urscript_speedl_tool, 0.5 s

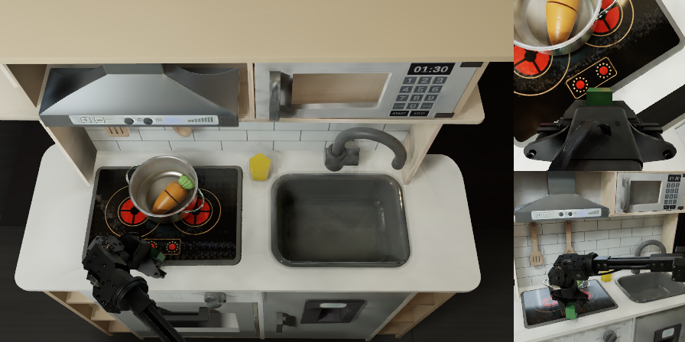R -198 825 267, 19 94 28, 85 -1 -53, 25. Camera 869, -2 89 46, 100 2 0

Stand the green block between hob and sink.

speedl(in_tool([0.092, 0.066, 0.007, 0.04, -0.02, -0.25]), a=5)
rq_move(255)
